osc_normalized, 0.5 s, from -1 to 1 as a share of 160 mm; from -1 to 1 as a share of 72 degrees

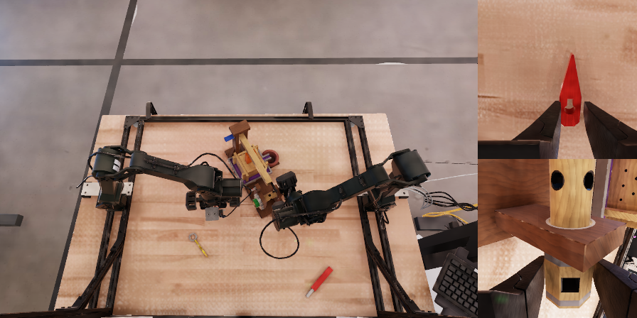R 37 -142 78, 65 27 -71, 63 34 70, 32. L -12 98 49, -4 -6 -100, -7 100 -5, 16. Camera -298 5 1043, 43 1 -90, 1 -100 -1

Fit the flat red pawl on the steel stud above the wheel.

[0.000, 0.000, 0.000, 0.000, 0.000, 0.000, 0.51, 0.023, -0.134, 0.124, -0.325, 0.199, 0.345, 1.00]
